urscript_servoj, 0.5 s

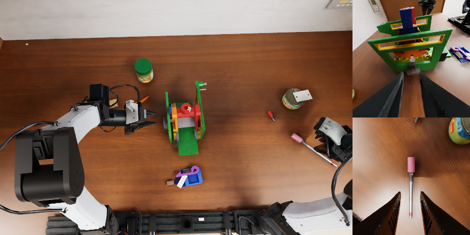R joints -51 105 69 -58 -17 -100, 233 -459 60, 19 22 -96, 75 -66 0, 38. L joints 2 109 58 -31 64 90, 336 112 88, 10 -90 -42, -99 -6 -13, 30. Camera 67 31 785, 36 0 -93, -2 -100 -1
servoj([-0.8867, 1.8311, 1.2085, -1.0090, -0.2883, -1.7519]) # right
rq_move(156) # right
servoj([0.0412, 1.9042, 1.0130, -0.5478, 1.1188, 1.5687]) # left
rq_move(176) # left

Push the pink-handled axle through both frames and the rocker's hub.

servoj([-0.8805, 1.8516, 1.1942, -0.9815, -0.2858, -1.7524]) # right
rq_move(155) # right
rq_move(175) # left
